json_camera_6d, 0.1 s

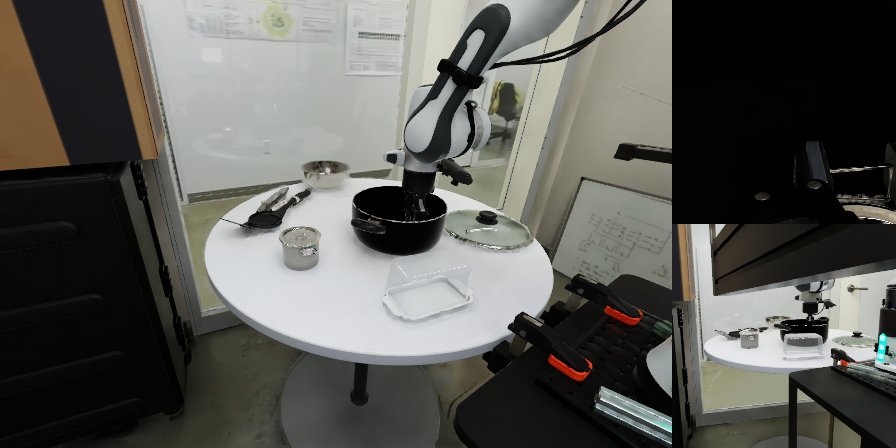R 193 17 832, -2 89 46, 2 46 -89, 35. Camera 423, 2 -90 -44
{"arm": {"position": [0.193, 0.017, 0.832], "rotation": [1.000, 0.004, 0.030, 0.025, 0.459, -0.888], "gripper": 0.035}}

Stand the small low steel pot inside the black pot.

{"arm": {"position": [0.191, 0.019, 0.836], "rotation": [0.999, 0.002, 0.032, 0.027, 0.463, -0.886], "gripper": 0.000}}
